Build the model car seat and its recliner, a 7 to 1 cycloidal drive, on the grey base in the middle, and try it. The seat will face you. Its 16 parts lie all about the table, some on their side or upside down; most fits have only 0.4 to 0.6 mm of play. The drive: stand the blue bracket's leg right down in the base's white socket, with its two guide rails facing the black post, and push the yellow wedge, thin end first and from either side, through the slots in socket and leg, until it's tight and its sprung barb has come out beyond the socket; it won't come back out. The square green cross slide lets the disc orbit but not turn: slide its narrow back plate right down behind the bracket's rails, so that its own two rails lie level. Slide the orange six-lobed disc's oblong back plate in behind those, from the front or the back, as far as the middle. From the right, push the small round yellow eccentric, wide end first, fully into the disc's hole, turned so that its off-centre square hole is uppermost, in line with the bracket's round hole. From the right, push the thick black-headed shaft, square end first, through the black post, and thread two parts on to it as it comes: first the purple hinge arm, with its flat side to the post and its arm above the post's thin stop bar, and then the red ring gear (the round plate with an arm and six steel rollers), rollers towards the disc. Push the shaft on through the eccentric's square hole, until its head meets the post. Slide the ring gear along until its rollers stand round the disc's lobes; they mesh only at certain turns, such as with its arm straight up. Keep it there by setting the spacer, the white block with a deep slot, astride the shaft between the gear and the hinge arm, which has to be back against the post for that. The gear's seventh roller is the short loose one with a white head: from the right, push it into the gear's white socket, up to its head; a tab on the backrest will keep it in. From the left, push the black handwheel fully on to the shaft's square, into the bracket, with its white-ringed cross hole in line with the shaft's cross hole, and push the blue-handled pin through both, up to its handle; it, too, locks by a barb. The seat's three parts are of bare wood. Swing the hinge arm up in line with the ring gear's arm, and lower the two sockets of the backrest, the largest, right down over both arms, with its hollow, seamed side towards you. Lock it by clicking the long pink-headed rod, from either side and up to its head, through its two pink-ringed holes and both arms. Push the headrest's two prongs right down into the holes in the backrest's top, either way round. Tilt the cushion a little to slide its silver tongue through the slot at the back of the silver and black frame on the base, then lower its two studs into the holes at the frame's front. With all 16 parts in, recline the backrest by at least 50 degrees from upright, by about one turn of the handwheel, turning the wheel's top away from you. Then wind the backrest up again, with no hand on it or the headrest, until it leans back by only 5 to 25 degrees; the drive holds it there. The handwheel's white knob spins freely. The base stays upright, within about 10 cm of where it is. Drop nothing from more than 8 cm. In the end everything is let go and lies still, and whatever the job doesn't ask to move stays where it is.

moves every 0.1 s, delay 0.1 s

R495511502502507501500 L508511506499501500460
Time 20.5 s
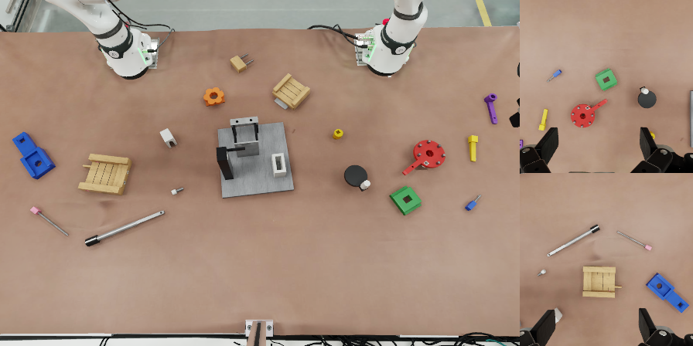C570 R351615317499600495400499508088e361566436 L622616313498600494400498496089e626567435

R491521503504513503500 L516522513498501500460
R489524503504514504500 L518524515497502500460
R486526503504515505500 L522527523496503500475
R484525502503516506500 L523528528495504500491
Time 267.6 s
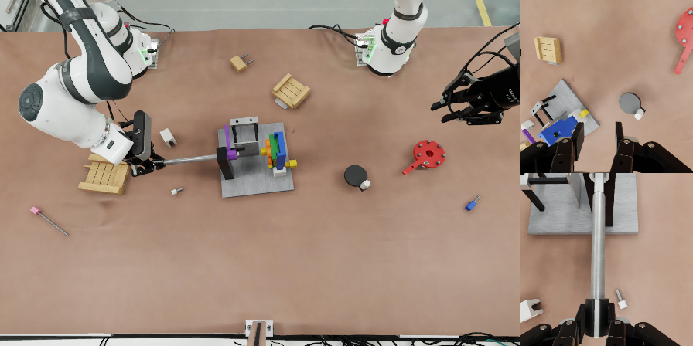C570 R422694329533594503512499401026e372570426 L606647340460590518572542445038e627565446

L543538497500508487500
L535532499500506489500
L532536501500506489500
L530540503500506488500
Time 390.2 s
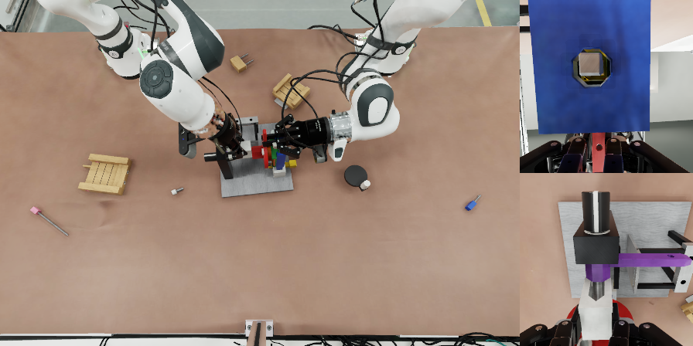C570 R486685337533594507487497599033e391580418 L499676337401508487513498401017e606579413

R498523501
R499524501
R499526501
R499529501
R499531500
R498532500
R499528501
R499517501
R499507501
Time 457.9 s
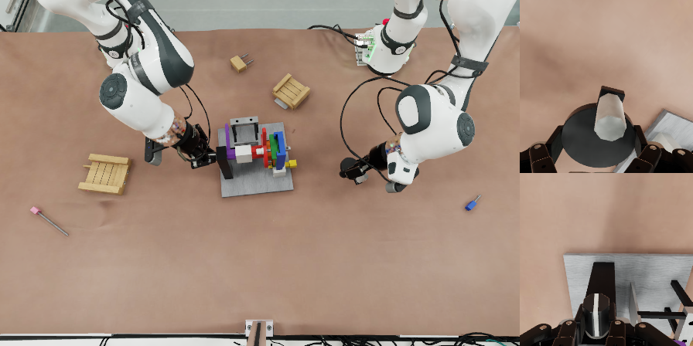C570 R462695335534594502488502599027e384575422 L567713330455589508426468441076e617577413

R504502500503501500490 L482481510491503522490
R504502500 L482481511492504522490
R504502500 L481480512493504523490
R504502500 L481479511493504524490
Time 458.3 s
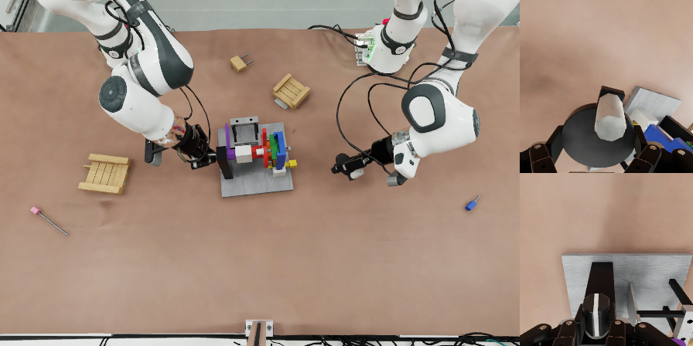C570 R462695335533594504488500599027e384575422 L561709332435576502435445447076e621576414

R504502500 L481480511493504524490
R504502500 L481482510493504524490
R504502500 L480484509494504524490
R504502499 L479487508494504524490
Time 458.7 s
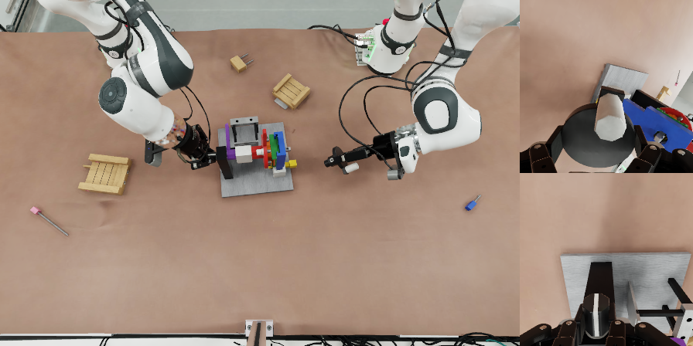C570 R462695335533594505489499599027e385575421 L555702336418557500449426456076e624576414

R504502499 L478490507495504524490
R504502499 L478491507495504525490
R503501499 L477491506495504525490
R501501499 L477491503494504525490
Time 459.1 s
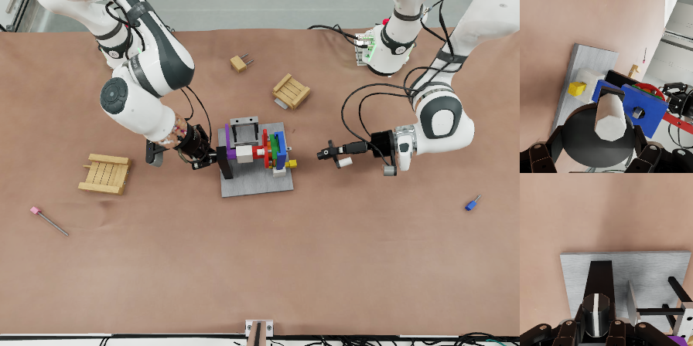C570 R463695335534594505489498599027e385576421 L549697339406534501467413463076e627579409

L476491501494504526490
L476491500494504526490
L474493499496503522490
L475496497497502518490
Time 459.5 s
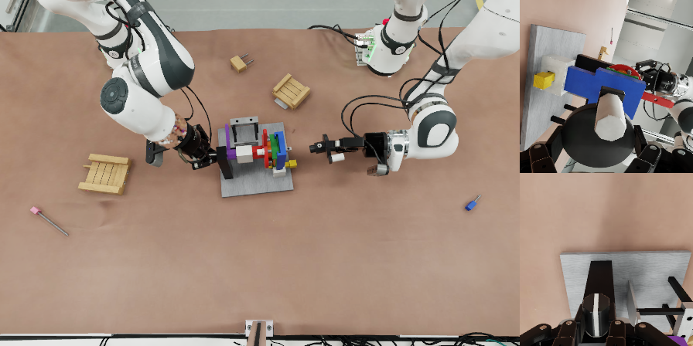C570 R463695335534594505489498599027e385576421 L543693342401510504489405471076e630586402

L476497497499502514490
L482497497500501509490
L485498497501501506490
L487500497501501503490
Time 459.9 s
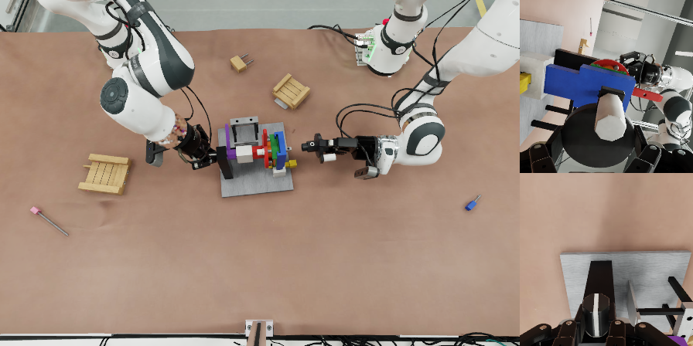C570 R463695335534594505489498599027e385576421 L537692342400498506501403474076e632592396

L487500497
L486501497
L485503498
L485505498
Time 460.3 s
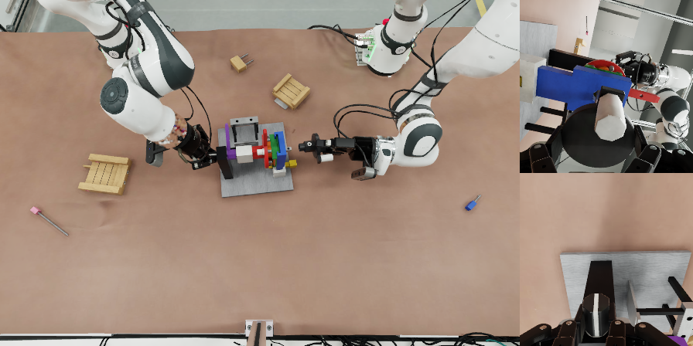C570 R463695335534594505489498599027e385576421 L535690341400496506502403475076e631593395

L486507499
L489508499
L491508499
L492508499
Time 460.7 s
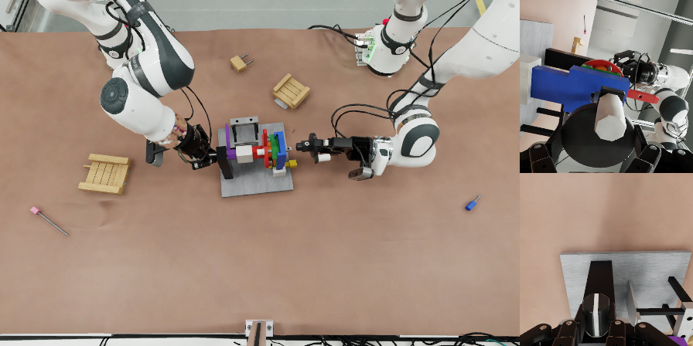C570 R463695335534594505489498599027e385576421 L533690341400495506503403475076e631593395

L493508499
L493508499
L495506499
L498504499
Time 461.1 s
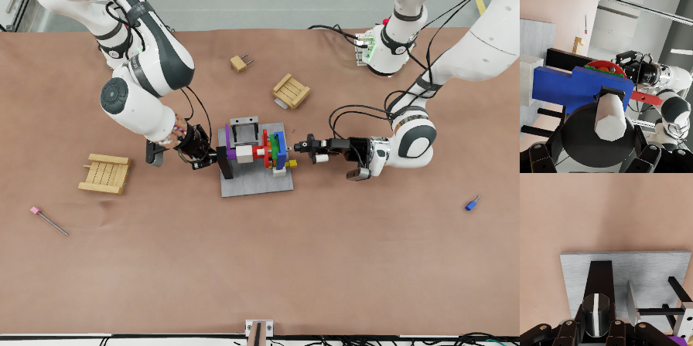C570 R463695335534594505489498599027e385576421 L532691341400495507503403474076e630594394

L500501499
L502499499
L502499499
L502499500
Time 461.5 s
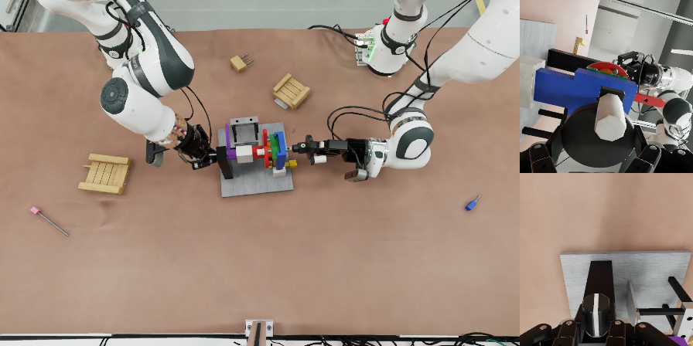C570 R463695335534594505489498599027e385576421 L531692341400495507503403474076e630595393

L502499500
L501499501
L501498501
L501498501
L501498501
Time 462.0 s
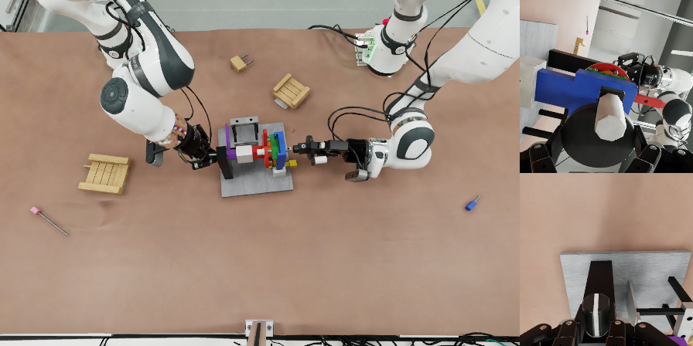C570 R463695335534594505489498599027e385576421 L531692341400496506503404473076e630595393

L501498501
L499498501498500500490
L498498501497501499490
L498498501497501499490
L498498501497501499490
L498499502497501499490
L498499502497501499490
L498500502
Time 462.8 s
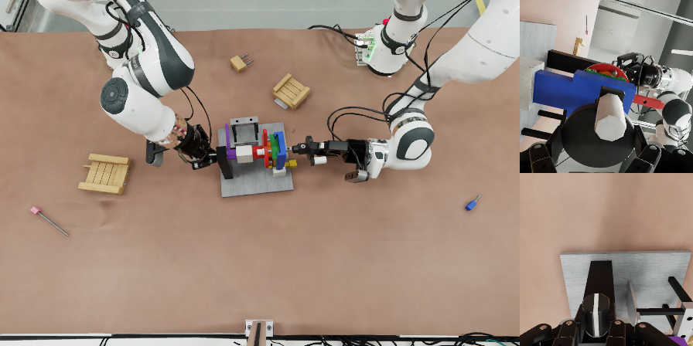C570 R463695335534594505489498599027e385576421 L531692340400496507503403474076e630595393

L498500502
L499501502
L500501502
L500501501
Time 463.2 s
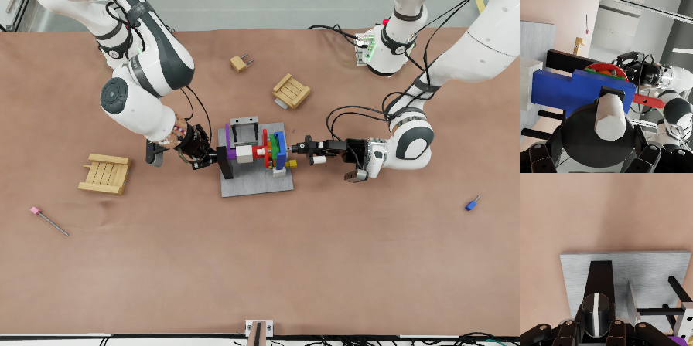C570 R463695335534594505489498599027e385576421 L530691340400496507502403475076e629594393

L500501501
hold
hold
hold
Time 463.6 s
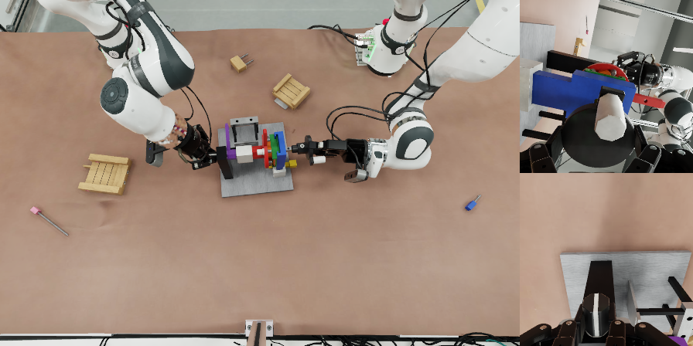C570 R463695335534594505489498599027e385576421 L530691340400496507502403476076e629594394

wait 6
L501501502
L501501502
L500501502
L500501502
L500501502
L500501502
hold
hold
hold
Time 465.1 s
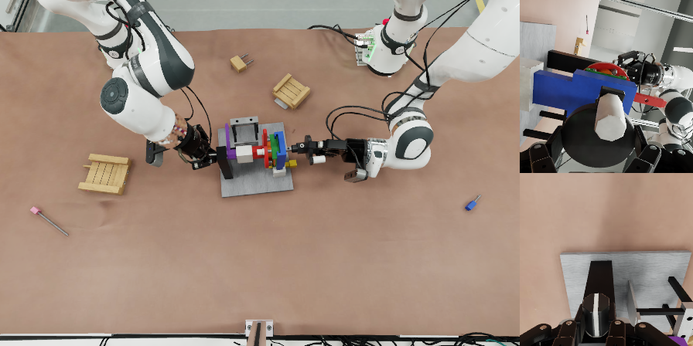C570 R463695335534594505489498599026e385576421 L530692341400497507502403476076e629594394

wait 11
L499500499
L498500499
L497500499
L496500499
L496500498
L496500498
L495500498
L494499498
L493499498
L493499498
L493499498
L493499498
L493499498
L494499498
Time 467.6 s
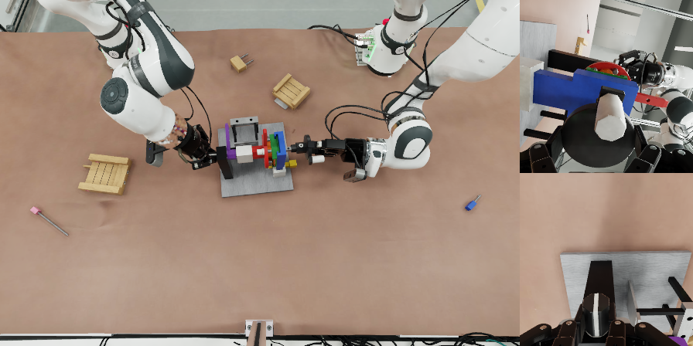C570 R463695335534594505489499599027e385576421 L529692341400497508501403477076e629594394

L495500498
L497500499
L498501499
L498500499
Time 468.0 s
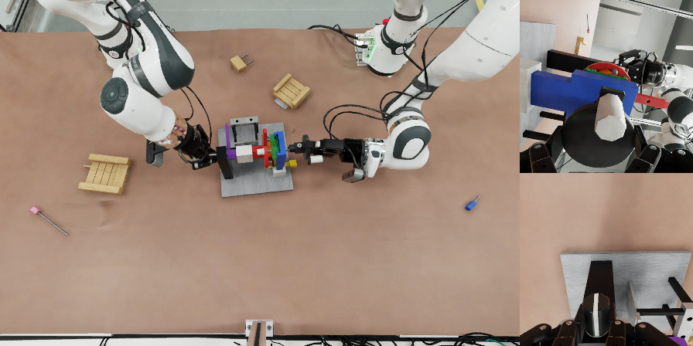C570 R463695335534594505489499599027e385576421 L528692341400497508501403477076e628594394

L499500499
hold
hold
L502501499
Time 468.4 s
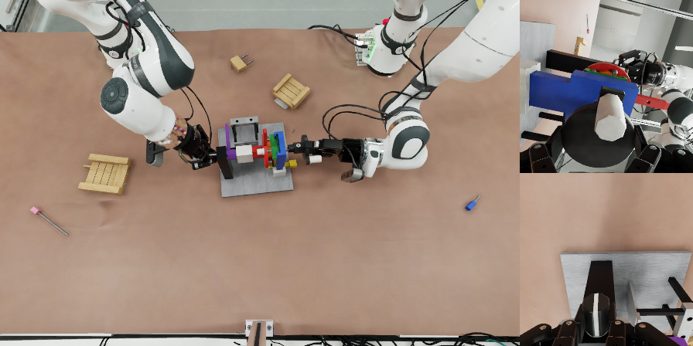C570 R463695335534594505489499599027e385576421 L527692341400497508501403477076e628594393

L502500499
L502500499
L502500499
L501499499
L499498499499499501490
L497498499501499501490
L496498499503500501490
L495498499
L494498498500500500490
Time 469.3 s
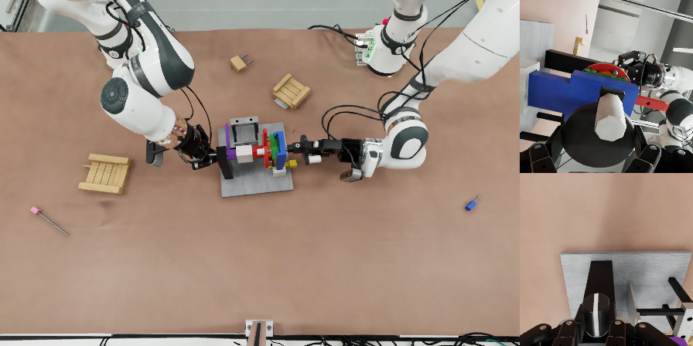C570 R463695335534594505489499599027e385576421 L527692341400496507502403475076e628595393

L493498498497500500490
L493498498494500499490
L493499498493500499490
L493499498493500499490
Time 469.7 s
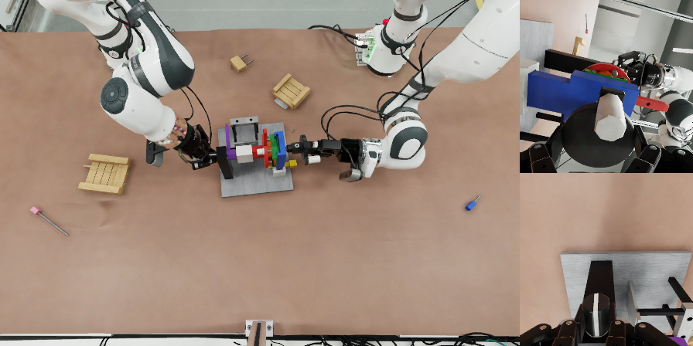C570 R463695335534594505489499599027e385576421 L526692341400496507502403476076e628595393

L493499498496500499490
L494499498499500500490
L494499498
L495499498
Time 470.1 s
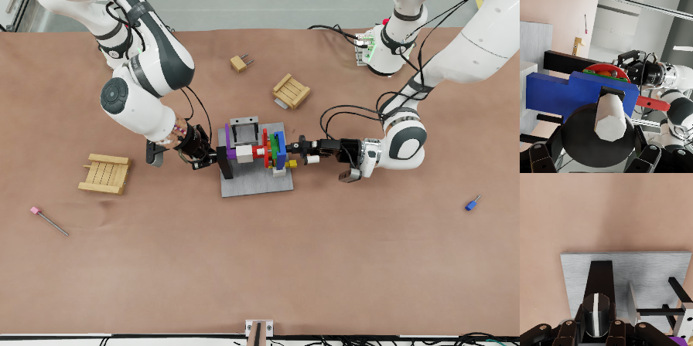C570 R463695335534594505489499599027e385576421 L526692341400496507502403477076e627595393

L495499498
L496498498
L497499499
L497499499
